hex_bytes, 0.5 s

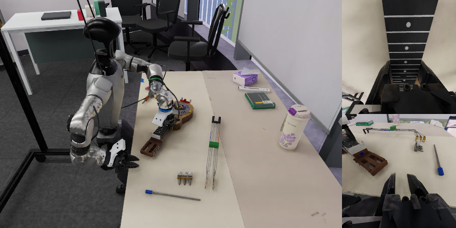R -136 729 675, 90 40 18, 18 4 -98, 26. L -26 742 903, 0 100 -1, -90 0 44, 44. Camera 768, 0 59 81, 100 0 0

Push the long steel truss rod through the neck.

892ADC8FC6BC7B47E9B47800800800800800800A58
